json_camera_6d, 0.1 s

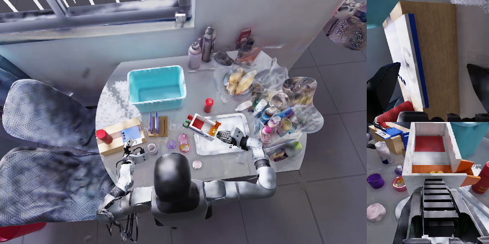R 178 62 945, -84 -25 48, 44 -83 35, 22. L -269 129 1034, -6 -53 85, 4 85 53, 82. Camera 1068, -1 -37 -93
{"right": {"position": [0.178, 0.062, 0.945], "rotation": [-0.311, -0.506, -0.805, 0.445, -0.826, 0.347], "gripper": 0.022}, "left": {"position": [-0.269, 0.129, 1.034], "rotation": [0.997, -0.064, 0.032, 0.038, 0.846, 0.532], "gripper": 0.082}}

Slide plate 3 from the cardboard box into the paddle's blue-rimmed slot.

{"right": {"position": [0.178, 0.062, 0.945], "rotation": [-0.311, -0.505, -0.805, 0.444, -0.826, 0.347], "gripper": 0.000}, "left": {"position": [-0.275, 0.112, 1.035], "rotation": [0.997, -0.073, 0.025, 0.055, 0.900, 0.432], "gripper": 0.082}}
